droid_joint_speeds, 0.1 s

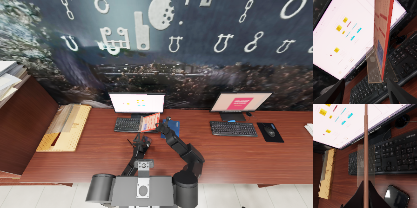R joints -37 25 38 -121 -87 -67 33, 468 -69 235, 68 54 -50, 0 -68 -74, 4. L joints -4 -6 -32 111 -53 7 -34, 404 61 163, 100 -4 0, -3 -65 -76, 58. Camera -57 -45 1173, 62 -2 -78, -1 -100 2

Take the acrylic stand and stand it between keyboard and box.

[0.01, -0.11, -0.02, 0.01, 0.00, -0.07, -0.04, 1.00, -0.02, 0.02, -0.05, -0.05, -0.14, 0.11, 0.07, 0.40]
